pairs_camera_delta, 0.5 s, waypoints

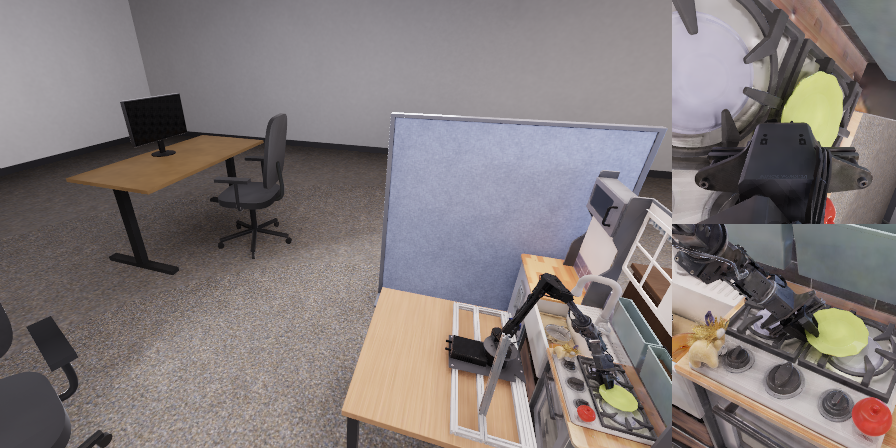R 882 524 1094, 14 97 -22, 14 -24 -96, 12. Camera 997, 0 -89 -46

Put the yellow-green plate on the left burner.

position x=-3 y=-48 z=-11 rotation rx=-8.8 ry=+1.1 rz=-1.7 grip=-12
